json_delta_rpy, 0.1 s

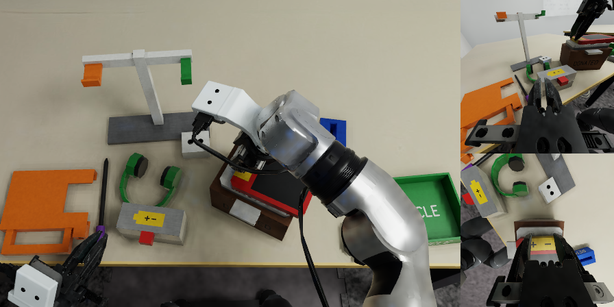R 363 -31 122, 21 33 -92, 88 -48 2, 41. L 239 186 90, 88 -47 -5, -47 -88 0, 7. Camera 78 -9 677, 46 -1 -89, -1 -100 0

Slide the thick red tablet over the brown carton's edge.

{"right": {"position": {"x": -2.8, "y": -5.4, "z": 0.0}, "grip": 0.49}, "left": {"position": {"x": -2.7, "y": -8.2, "z": -14.4}, "rotation": {"roll": -0.9, "pitch": -0.3, "yaw": 0.5}, "grip": 0.07}}
